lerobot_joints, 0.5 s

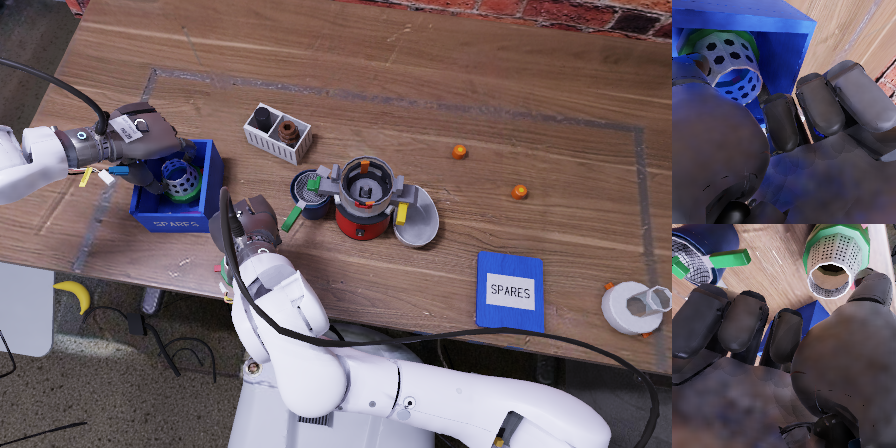R joints -24 -15 -80 -118 -80 -46 64, 379 188 111, 0 1 -100, -96 -27 0, 70, tips -60 -124 233, -59 -205 234, -20 -138 138, 3 -141 131, 16 -149 122. L joints 51 61 8 -88 53 -41 -11, 516 356 77, 7 17 -98, 94 -35 1, 49, tips -74 143 214, -75 204 215, -36 150 119, -14 155 117, 2 161 108. Camera 187 0 810, 36 6 -93, 17 -99 0
{"right_j1.pos": -24.1, "right_j2.pos": -15.2, "right_j3.pos": -80.5, "right_j4.pos": -117.9, "right_j5.pos": -79.5, "right_j6.pos": -45.9, "right_j7.pos": 63.8, "right_grip.pos": 73, "right_thumb_x.pos": -59.7, "right_thumb_y.pos": -124.2, "right_thumb_z.pos": 233.4, "right_index_x.pos": -59.1, "right_index_y.pos": -204.9, "right_index_z.pos": 234.5, "right_middle_x.pos": -20.3, "right_middle_y.pos": -137.9, "right_middle_z.pos": 137.8, "right_ring_x.pos": 2.9, "right_ring_y.pos": -141.1, "right_ring_z.pos": 131.1, "right_little_x.pos": 16.3, "right_little_y.pos": -148.9, "right_little_z.pos": 122.2, "left_j1.pos": 51.2, "left_j2.pos": 61.1, "left_j3.pos": 8.5, "left_j4.pos": -87.7, "left_j5.pos": 52.7, "left_j6.pos": -41.0, "left_j7.pos": -11.3, "left_grip.pos": 52, "left_thumb_x.pos": -74.4, "left_thumb_y.pos": 142.8, "left_thumb_z.pos": 213.9, "left_index_x.pos": -75.1, "left_index_y.pos": 204.2, "left_index_z.pos": 215.0, "left_middle_x.pos": -36.4, "left_middle_y.pos": 150.0, "left_middle_z.pos": 118.7, "left_ring_x.pos": -14.3, "left_ring_y.pos": 155.4, "left_ring_z.pos": 116.9, "left_little_x.pos": 2.1, "left_little_y.pos": 160.6, "left_little_z.pos": 108.4}

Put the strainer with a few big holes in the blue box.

{"right_j1.pos": -24.1, "right_j2.pos": -15.2, "right_j3.pos": -80.5, "right_j4.pos": -117.9, "right_j5.pos": -79.5, "right_j6.pos": -45.9, "right_j7.pos": 63.8, "right_grip.pos": 77, "right_thumb_x.pos": -59.6, "right_thumb_y.pos": -124.5, "right_thumb_z.pos": 233.4, "right_index_x.pos": -58.9, "right_index_y.pos": -204.5, "right_index_z.pos": 234.5, "right_middle_x.pos": -20.3, "right_middle_y.pos": -137.9, "right_middle_z.pos": 137.8, "right_ring_x.pos": 3.0, "right_ring_y.pos": -141.0, "right_ring_z.pos": 131.2, "right_little_x.pos": 16.3, "right_little_y.pos": -148.9, "right_little_z.pos": 122.2, "left_j1.pos": 50.4, "left_j2.pos": 59.5, "left_j3.pos": 10.5, "left_j4.pos": -85.5, "left_j5.pos": 55.7, "left_j6.pos": -40.7, "left_j7.pos": -8.8, "left_grip.pos": 1, "left_thumb_x.pos": -74.4, "left_thumb_y.pos": 142.7, "left_thumb_z.pos": 213.9, "left_index_x.pos": -75.0, "left_index_y.pos": 204.1, "left_index_z.pos": 215.0, "left_middle_x.pos": -36.4, "left_middle_y.pos": 150.0, "left_middle_z.pos": 118.7, "left_ring_x.pos": -14.3, "left_ring_y.pos": 155.4, "left_ring_z.pos": 116.9, "left_little_x.pos": 2.1, "left_little_y.pos": 160.6, "left_little_z.pos": 108.5}
